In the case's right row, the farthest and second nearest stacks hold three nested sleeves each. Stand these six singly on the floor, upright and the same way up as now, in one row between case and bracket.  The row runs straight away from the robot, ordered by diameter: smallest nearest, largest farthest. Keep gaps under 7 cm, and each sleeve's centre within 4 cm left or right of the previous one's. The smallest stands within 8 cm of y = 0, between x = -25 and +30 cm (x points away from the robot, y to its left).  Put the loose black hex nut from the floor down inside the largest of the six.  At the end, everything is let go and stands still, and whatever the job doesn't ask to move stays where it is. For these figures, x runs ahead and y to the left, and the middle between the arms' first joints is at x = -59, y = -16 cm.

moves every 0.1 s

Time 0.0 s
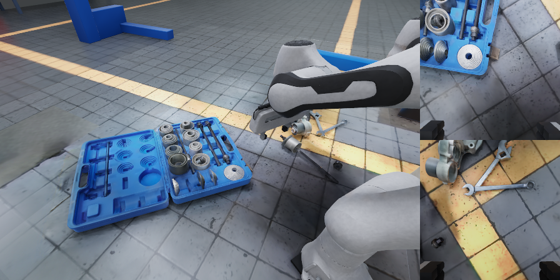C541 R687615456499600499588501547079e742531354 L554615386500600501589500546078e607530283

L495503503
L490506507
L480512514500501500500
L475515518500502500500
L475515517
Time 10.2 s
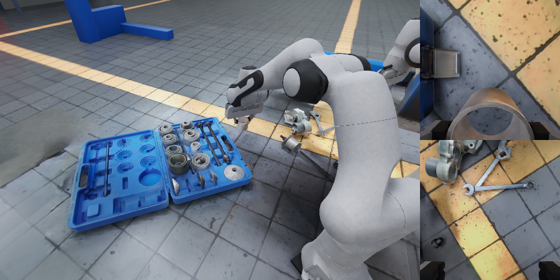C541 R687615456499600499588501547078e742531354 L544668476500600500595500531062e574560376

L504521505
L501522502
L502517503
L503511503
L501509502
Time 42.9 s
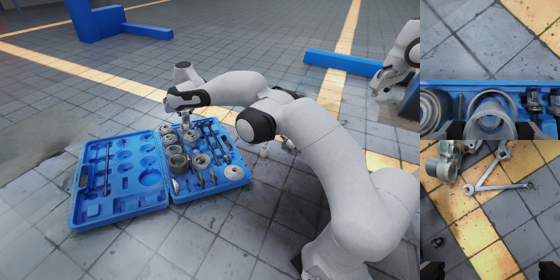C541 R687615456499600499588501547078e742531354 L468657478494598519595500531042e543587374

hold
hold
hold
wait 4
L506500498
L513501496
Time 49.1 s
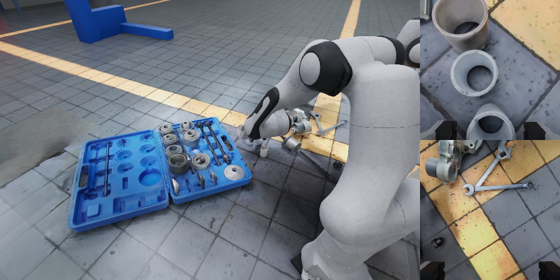C541 R687615456499600499588501547078e742531354 L560676451496598520598500522057e578546365

L495468499
L486471501500499500500
L479478504
L470489507500499500500
L467495509
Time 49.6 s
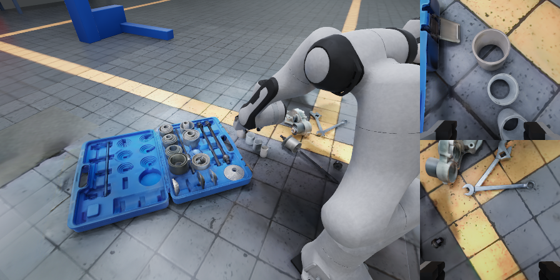C541 R687615456499600499588501547078e742531354 L550664453495598520597500523057e576541359

L470498510499499500500
L470499510
L469498510
L468499509500499500500
L469500509500498500494
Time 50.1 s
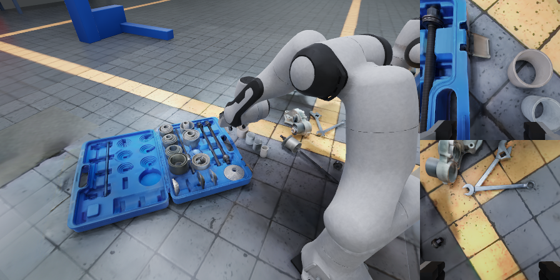C541 R687615456499600499588501547078e742531354 L533664457495598520597500525054e569545361

L470500511500499500494
L468499510500500500494
L467499509
L468499510500499499500
L470499510
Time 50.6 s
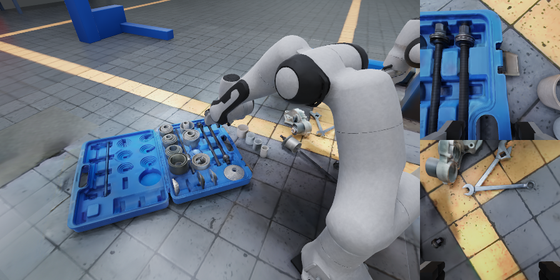C541 R687615456499600499588501547078e742531354 L515663462495598520596500527042e562551364

L469499510500499500500
L468499510
L469499510
L467500510500499500500
L467499510
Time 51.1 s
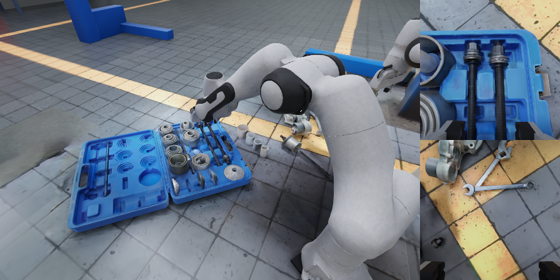C541 R687615456499600499588501547078e742531354 L499663467494598520596500528042e555559367

L469499510499499500500
L468499510
L467499511500499500500
L468499511
L471499509
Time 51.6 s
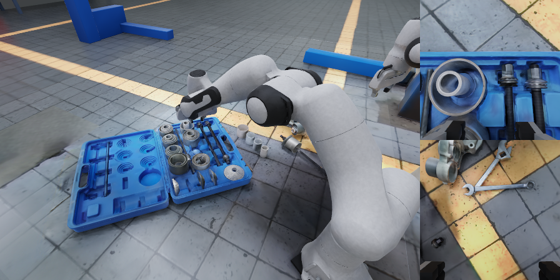C541 R687615456499600499588501547078e742531354 L482663471494598520595500530042e548570370

L477499509
L481499507499499500500
L484500505
L487499505
L490499504
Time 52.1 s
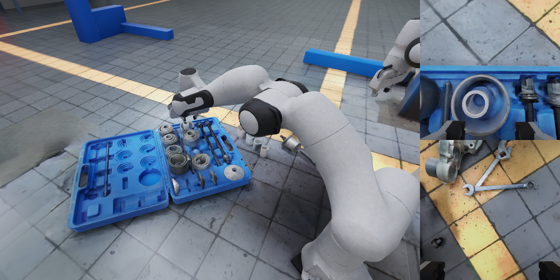C541 R687615456499600499588501547078e742531354 L473662474494598519595500531042e544580372

L494499502
L495499501
L495499502
L493500502
L492500502
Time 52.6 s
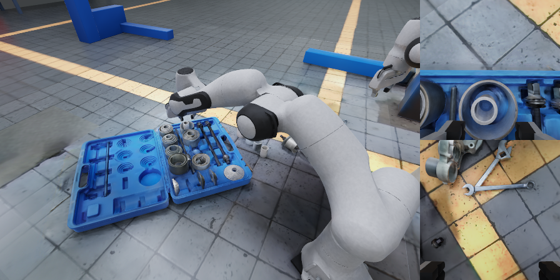C541 R687615456499600499588501547078e742531354 L470662475494598519595499531042e543584373

L493500502
L496499502
hold
hold
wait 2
L499506501500499501500
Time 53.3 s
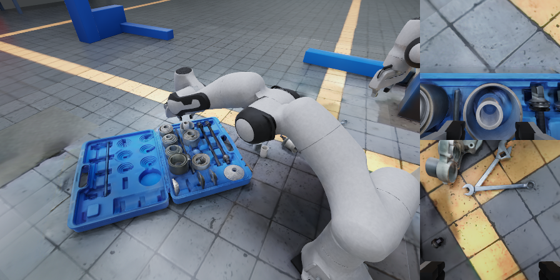C541 R687615456499600499588501547078e742531354 L468662476494598519595500531042e543587373

L499512502
L498518504
L498518505
L498514504
L499512503
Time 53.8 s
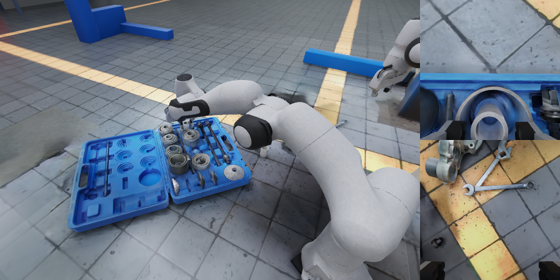C541 R687615456499600499588501547078e742531354 L468671477494598519595500531042e542593374

L499506502
L499502501
L499499500500500500494
L500499500500500500494
L500500500500500500489
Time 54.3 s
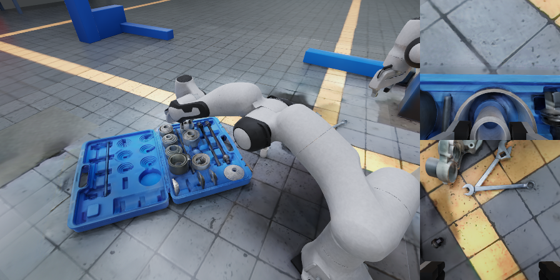C541 R687615456499600499588501547078e742531354 L468672477494598520595500531033e542595375

L500500500500500500489
L500500500500500500489
L500500500500500500489
L500500500500500500494
L500500500500500500494
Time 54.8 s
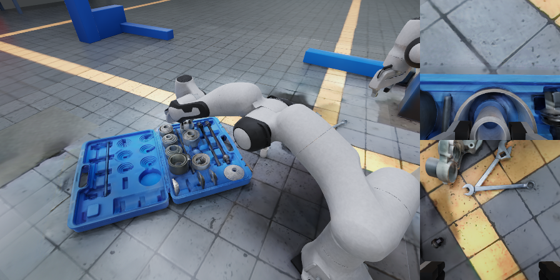C541 R687615456499600499588501547078e742531354 L468672477494598520595500531031e542595375

L500496500500500500494
L500491500500500500504
L500482500
L500477499
L501475499
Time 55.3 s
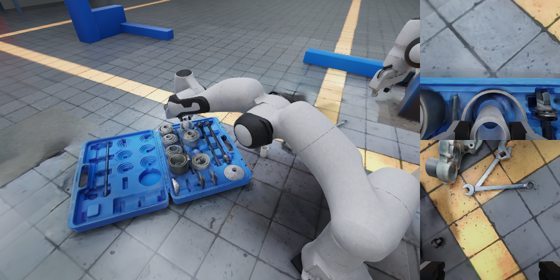C541 R687615456499600499588501547078e742531354 L467664478493598520595500531031e542591374

L501476499
L501482500
L500486499
L500494500
hold
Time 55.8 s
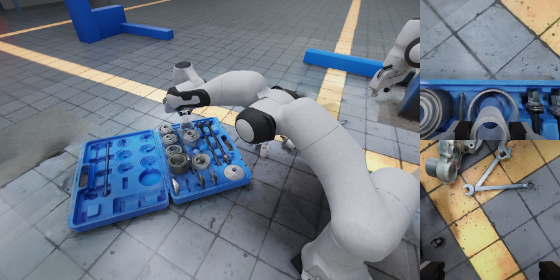C541 R687615456499600499588501547078e742531354 L468657477493598519595500531031e543586373

hold
hold
L507500497
L514501493
L526501487
L531500484500501500500
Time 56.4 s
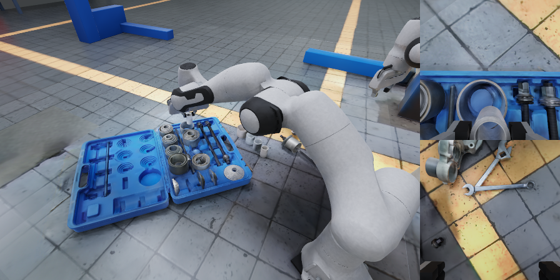C541 R687615456499600499588501547078e742531354 L475657474494598519595500531031e546577371

L533501483
L531502483500502500500
L531502483
L531501483
L531500483501501501500
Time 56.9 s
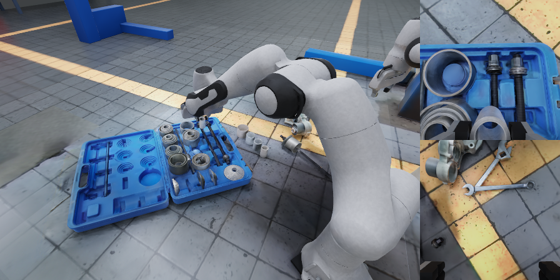C541 R687615456499600499588501547078e742531354 L492658466495598519596500528031e553560366

L532501483
L531502483500501500500
L531501483500501500500
L530500484
L531501483501501501500
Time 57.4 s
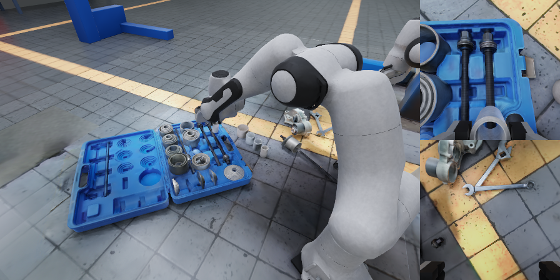C541 R687615456499600499588501547078e742531354 L508659459495598520597500526031e560550361

L531501483
L531501483500501500500
L530500483
L530500484500501500500
L530501483
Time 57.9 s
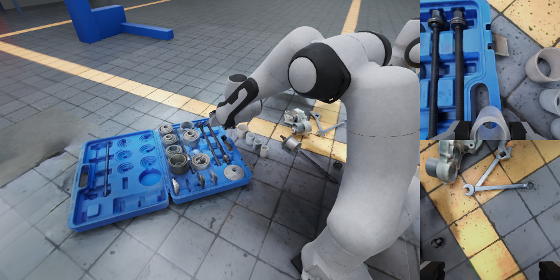C541 R687615456499600499588501547078e742531354 L525659451496598519597500523031e567542356

L530501483501501501500
L530501484
L531501483500501500500
L530501484
L530500484500501500500
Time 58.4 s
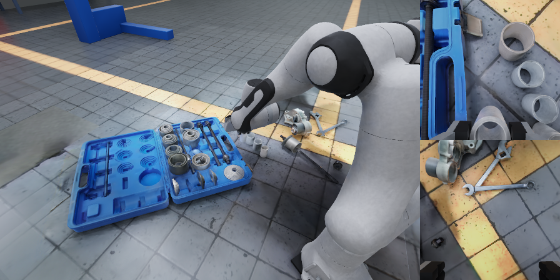C541 R687615456499600499588501547078e742531354 L542660443496598519598500520031e574537351

L530500484
L531501483501501500500
L530500484
L530501483501501501500
L530500484
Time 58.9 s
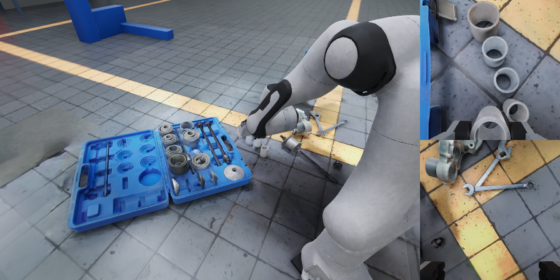C541 R687615456499600499588501547078e742531354 L559661435496598520598500518031e580533346

L529505484500501500500
L527509484
L526511486
L519518490
L509522494
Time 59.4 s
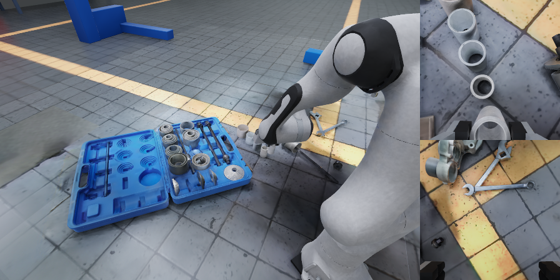C541 R687615456499600499588501547078e742531354 L572667428497598520599500516031e584532346

L502525498
L503519499
L503511500
L500509500
L498509500
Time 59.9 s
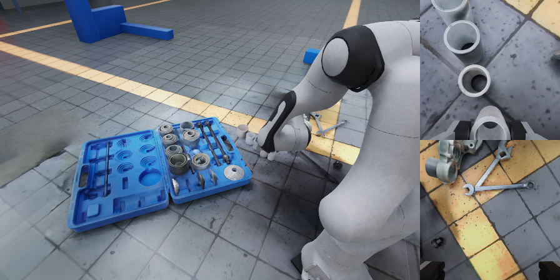C541 R687615456499600499588501547078e742531354 L573675427497598520599500516031e583537354

L498509501
L499507501
L498504500
L499505500
L499506500
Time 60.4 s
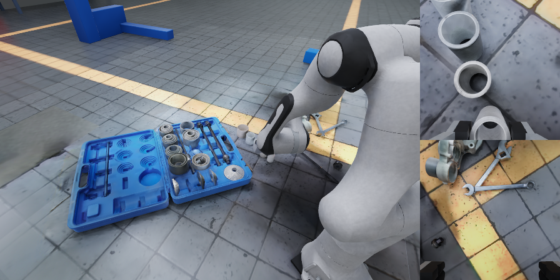C541 R687615456499600499588501547078e742531354 L573679427497598520599500516031e583539357

L499506501
L498503501
hold
L499499500500500500514
L499499500500500500514
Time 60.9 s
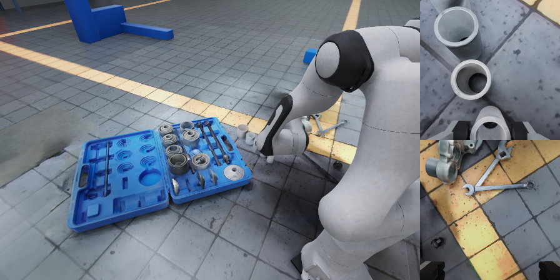C541 R687615456499600499588501547078e742531354 L573680427497598520599500516039e583539358

L499499500500500500511
hold
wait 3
L500493500
L500485500
L497473500
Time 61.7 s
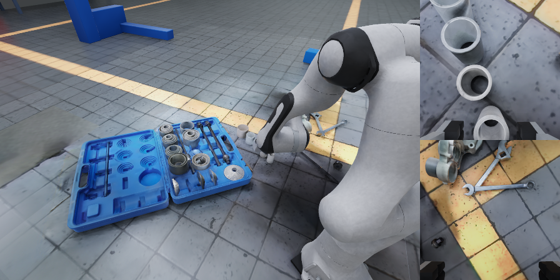C541 R687615456499600499588501547078e742531354 L573676428497598520599500516045e583537355

L494468501500499501500
L484472505
L478479508501499500500
L470491512
L468497513500499499500
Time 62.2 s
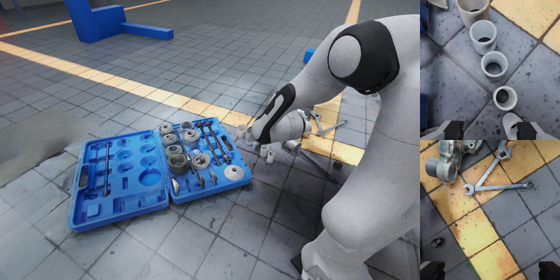C541 R687615456499600499588501547078e742531354 L562664431496598521598500518045e581533346

L471500514500499499500
L470500515501499500500
L470500514
L469501514500499500500
L469501515500498500500
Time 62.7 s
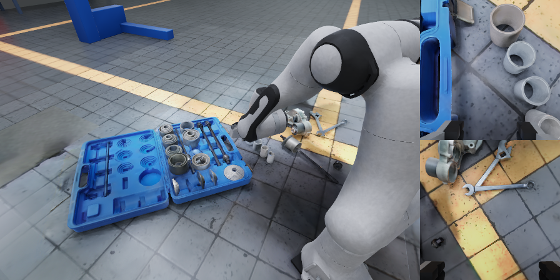C541 R687615456499600499588501547078e742531354 L545664438495597522598501521045e574536350

L469500515
L470500514501499500500
L468501513501499499494
L469501514500499499494
L470501515500499499489
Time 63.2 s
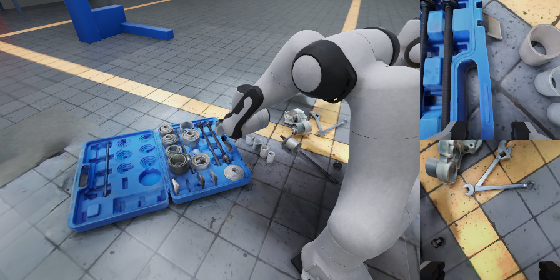C541 R687615456499600499588501547078e742531354 L528664444494597523597500523035e566541354

L469500516501499500489
L469501514501499500489
L469501513
L469500514500499500500
L468500515
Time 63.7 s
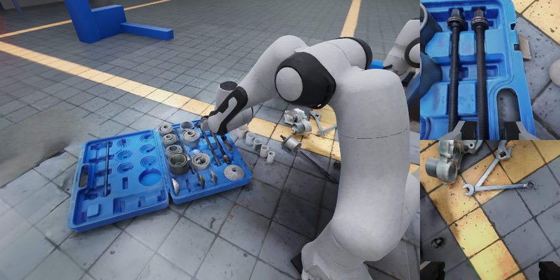C541 R687615456499600499588501547078e742531354 L511664451493597524597501525022e559547358

L469501515500499500500
L469501515501498499500
L469500515
L469500514
L469500515500499500500
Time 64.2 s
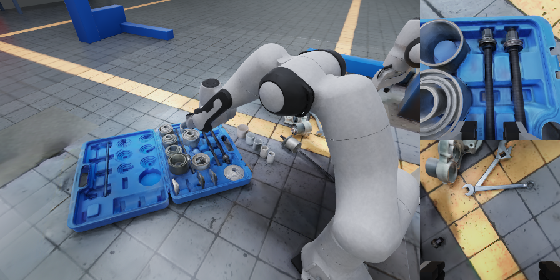C541 R687615456499600499588501547078e742531354 L494664457493597524596500527022e552555361

L469500516
L469501515501499500500
L468501514
L468501514501499500500
L469500516
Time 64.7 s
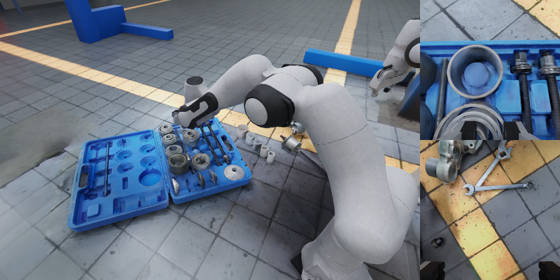C541 R687615456499600499588501547078e742531354 L477664464492596526596500530022e545566365

L472500515500499500500
L476501512
L481500510
L485500509501500499500
L488500507
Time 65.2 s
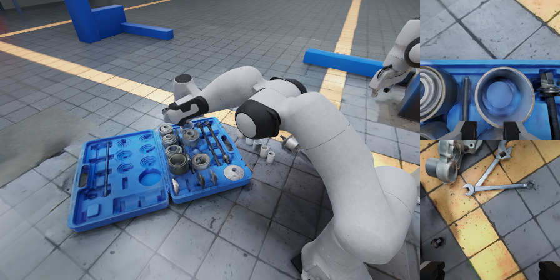C541 R687615456499600499588501547078e742531354 L466664469492596526595500531022e541577368

L491501506
L496501504
L497500504500500500500
L496500504
L494500505
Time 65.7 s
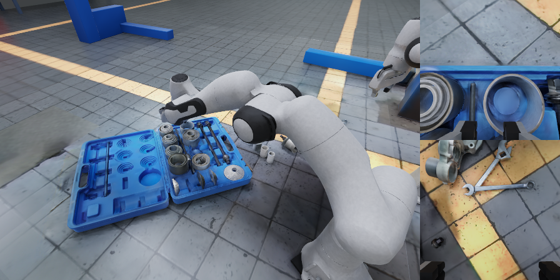C541 R687615456499600499588501547078e742531354 L463664470492596526595500531022e540581369

L494501505
L494500504
L496500503
L499500502
L501501502
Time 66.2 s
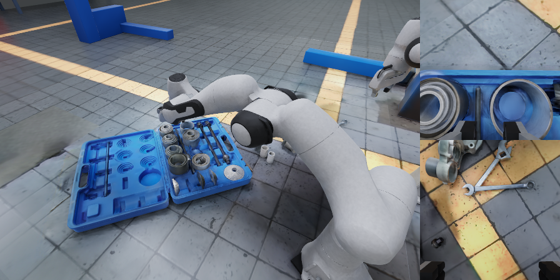C541 R687615456499600499588501547078e742531354 L461664471492596526595500531022e539585369

L502501502
L501501501
L501500501
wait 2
L500505502
L499510503
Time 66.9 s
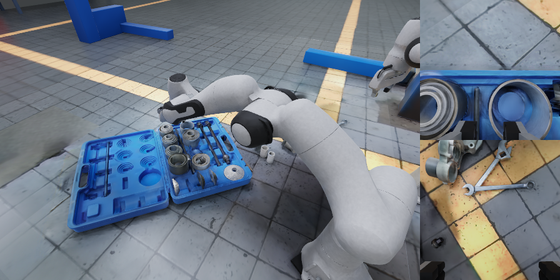C541 R687615456499600499588501547078e742531354 L461665471492596526595500531022e539586370

L499517506
L498519507
L498517506
L498515505
L498511503
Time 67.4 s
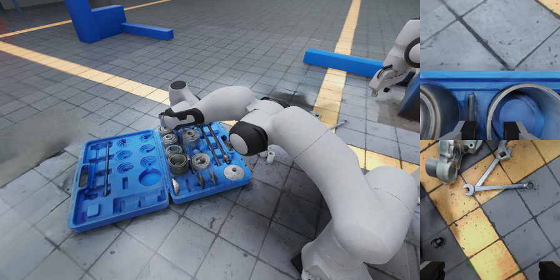C541 R687615456499600499588501547078e742531354 L460674474492596526595500531022e538595372

L499510503
L499505502
hold
L500498500500499500494
L500499499500499500494
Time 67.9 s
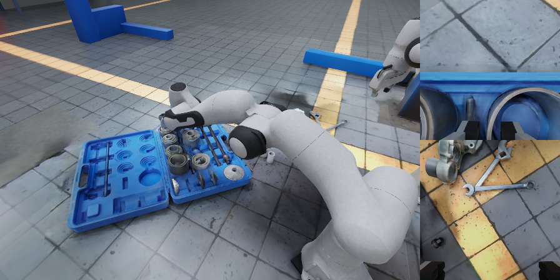C541 R687615456499600499588501547078e742531354 L460676475492596526595500531015e538599372

L500500499500499500491
L500500500500499500493
L500500500500500500493
L500500500500500500495
L500500500500500500495
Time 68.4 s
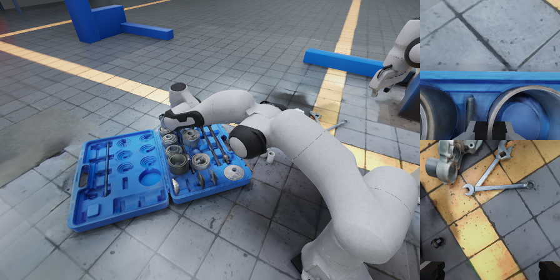C541 R687615456499600499588501547078e742531354 L460676474492596526595500532004e538598372

L500500500500500500495
L500495500500500500504
L500490500
L500480500
L500473500
L500471499
L500472499
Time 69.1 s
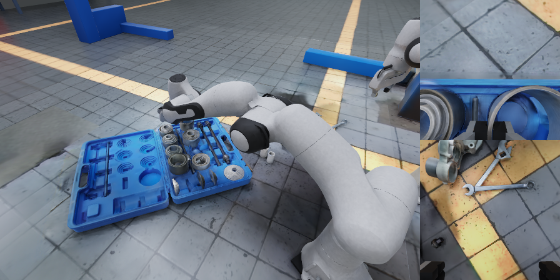C541 R687615456499600499588501547078e742531354 L460665475491596526595500531004e539592371

L500479499
L500483500
L500492500
L500496500
L500499500
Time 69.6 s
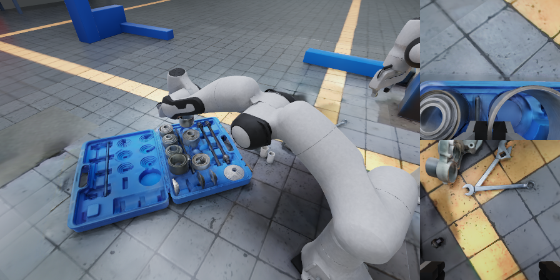C541 R687615456499600499588501547078e742531354 L460660475491596526595500531004e539588371

hold
hold
hold
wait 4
L507500502
L514500504
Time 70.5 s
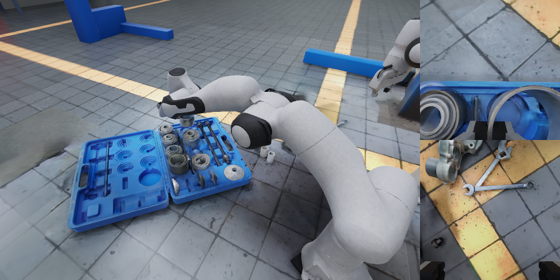C541 R687615456499600499588501547078e742531354 L461660475492596526595499531004e540587371

L526501507
L533502509
L533502508
L531502507
L530502507
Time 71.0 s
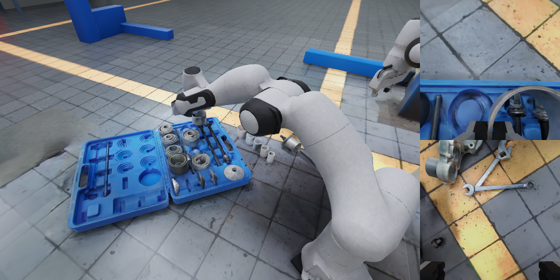C541 R687615456499600499588501547078e742531354 L478660480492596526595499531004e546578372

L530502507500501501500
L531502508
L531502507
L530502507
L531501508
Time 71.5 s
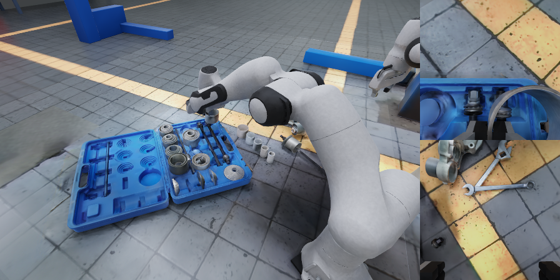C541 R687615456499600499588501547078e742531354 L495661485493596526595499530004e553572374

L530501508
L530501508
L530502508
L531502507
L530502507500501501500
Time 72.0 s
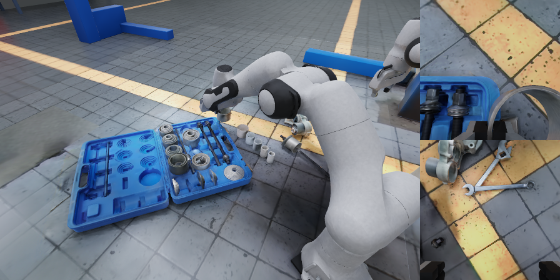C541 R687615456499600499588501547078e742531354 L512662490493596526595499530004e559570377

L529506508
L528510508
L526512507
L517519505
L507523502
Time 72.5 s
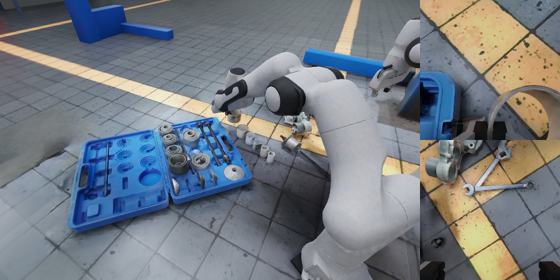C541 R687615456499600499588501547078e742531354 L525668493493596526596499529004e565571380

L501524501
L503517503
L504510503
L501509501
L498510500
